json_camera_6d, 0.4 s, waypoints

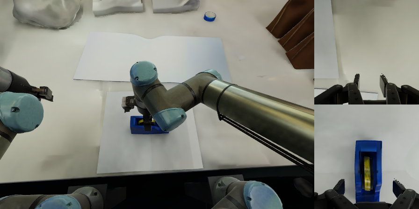R -41 63 662, -2 47 88, -5 -88 47, 88. L -428 -24 553, -4 22 98, -100 4 -5, 41. Camera 743, 3 -46 -89
{"right": {"position": [-0.041, 0.063, 0.662], "rotation": [-0.999, 0.030, -0.042, -0.046, -0.884, 0.465], "gripper": 0.088}, "left": {"position": [-0.428, -0.024, 0.553], "rotation": [0.049, 0.975, -0.216, -0.998, 0.040, -0.049], "gripper": 0.041}}

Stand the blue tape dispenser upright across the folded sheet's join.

{"right": {"position": [-0.041, 0.049, 0.637], "rotation": [-0.999, 0.023, -0.043, -0.040, -0.888, 0.458], "gripper": 0.088}, "left": {"position": [-0.428, -0.024, 0.553], "rotation": [0.050, 0.976, -0.214, -0.998, 0.042, -0.043], "gripper": 0.040}}
